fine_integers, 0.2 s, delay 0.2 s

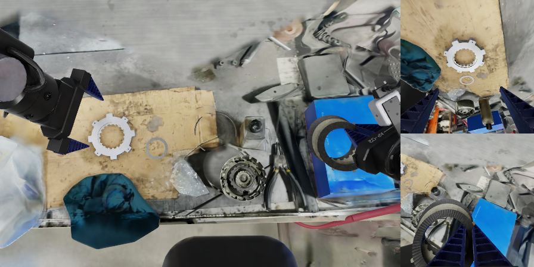R 343 -279 236, 57 35 -75, 52 -85 -1, 13. L 398 232 138, 1 -30 -95, 96 -27 10, 103. Camera 145 6 944, 27 -1 -96, -2 -100 0
34261,-27871,23618,-26601,-7448,-10125,1267,39791,23179,13840,23094,17134,-2501,10266

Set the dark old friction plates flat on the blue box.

32088,-36329,17678,-26806,-7173,-10128,0,39698,23277,13633,23076,17195,-2540,10295
